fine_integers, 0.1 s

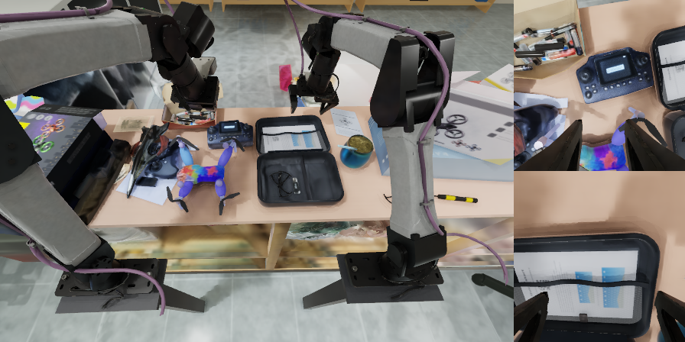R 461 -181 87, 5 8 -100, 1 -100 -8, 89. L 377 112 173, 39 -13 -91, -17 -98 7, 34. Camera -87 -1 558, 56 -2 -83, -3 -100 1
46083,-18128,8677,-30645,-151,-803,8918,37694,11230,17342,29665,-2379,6270,3447

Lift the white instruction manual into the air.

44996,-18350,7388,-30447,-615,480,8960,39881,8467,16520,29461,-2152,6686,2552
